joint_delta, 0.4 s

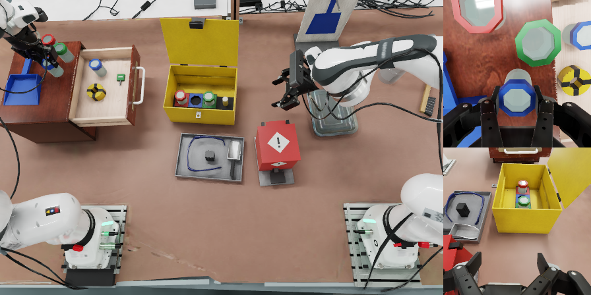R joints -41 31 76 -138 44 170 -102, 455 -149 171, 7 70 -71, 99 -10 0, 88. L joints 17 7 -4 -115 2 120 19, 559 654 262, -1 1 -100, -15 -99 -1, 46. Camera -39 5 1038, 32 4 -95, -1 -100 -5

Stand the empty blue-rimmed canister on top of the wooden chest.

R500500500500500500500499 L500501499502489497510460
